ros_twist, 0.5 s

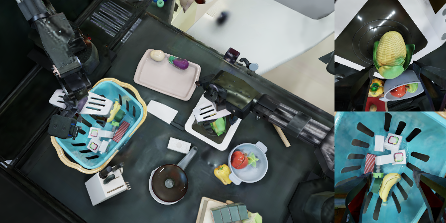R 158 -255 130, 31 13 -94, 34 -94 -2, 61. L -58 71 61, 9 31 -94, -80 59 12, 60. Camera 160 6 757, -23 -15 -96, -55 84 0

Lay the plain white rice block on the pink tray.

right_twist: {linear: {x: -0.083, y: 0.216, z: 0.049}, angular: {x: -0.16, y: 0.07, z: 1.01}}
right_gripper: {position: 0.060}
left_twist: {linear: {x: 0.026, y: 0.181, z: 0.100}, angular: {x: 0.00, y: 0.00, z: 0.01}}
left_gripper: {position: 0.061}
